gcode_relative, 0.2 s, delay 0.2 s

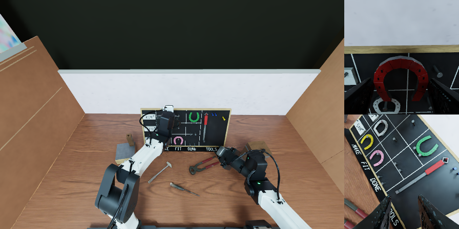R 323 -144 219, 78 56 -26, 59 -53 62, 33. L 500 107 266, 93 -2 -36, -3 -100 -2, 61. Camera -44 65 849, 69 3 -72, 2 -100 -2

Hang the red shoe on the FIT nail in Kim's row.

T1 G91 G1 X0.4 Y-0.4 Z0.1 A0.0 B-0.1 C-0.2 S33.3
T2 G91 G1 X8.5 Y-8.6 Z-14.4 A0.3 B0.5 C0.2 S20.8
